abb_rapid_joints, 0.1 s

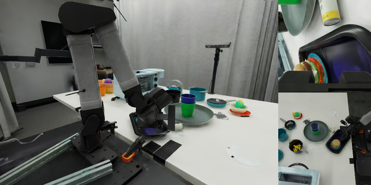R joints -30 87 17 13 -42 42, 253 9 35, 68 38 -63, -54 -33 -77, 12. Camera -155 -383 327, 68 69 -26, 70 -71 -3
MoveAbsJ [-30.1,87.2,16.7,12.9,-41.7,41.7], vmax, fine, tool0;
g_MoveTo 12.0;

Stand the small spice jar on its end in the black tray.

MoveAbsJ [-31.6,74.2,23.3,-12.8,-37.6,34.1], vmax, fine, tool0;
g_MoveTo 13.0;
